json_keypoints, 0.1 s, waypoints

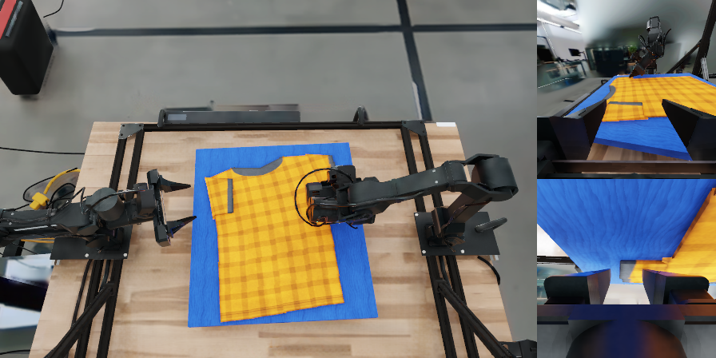R 132 -170 110, 76 6 -65, -9 100 -1, 36. L 49 215 171, 24 -97 -10, -97 -23 -8, 80. Camera -305 13 1019, 44 0 -90, -1 -100 -1
{"right": {"points": [40.5, -177.8, 187.1, 134.2, -198.2, 109.9, 129.4, -142.8, 109.4]}, "left": {"points": [20.0, 330.8, 183.0, 0.5, 203.3, 167.2, 97.2, 226.5, 175.6]}}

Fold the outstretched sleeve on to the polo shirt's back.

{"right": {"points": [40.6, -176.3, 187.5, 134.0, -198.5, 110.2, 129.6, -142.6, 109.1]}, "left": {"points": [20.0, 330.8, 182.9, 0.4, 203.3, 166.9, 97.1, 226.4, 175.4]}}
